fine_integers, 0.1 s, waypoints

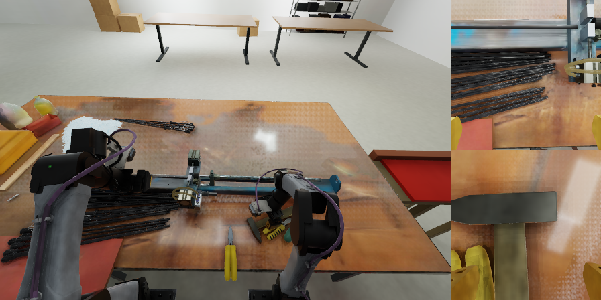R 289 -205 41, -15 36 -92, 94 35 -2, 76. L 273 265 319, 49 -2 -87, -2 -100 2, 93. Camera -48 -24 799, 70 -2 -72, 0 -100 3
28916,-20469,4063,-15861,-22848,-3058,7581,27302,26508,31914,30203,-192,7914,9300

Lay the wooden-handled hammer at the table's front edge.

28673,-19972,3318,-15932,-22753,-2999,7531,27295,26499,31925,30198,-194,7918,9300
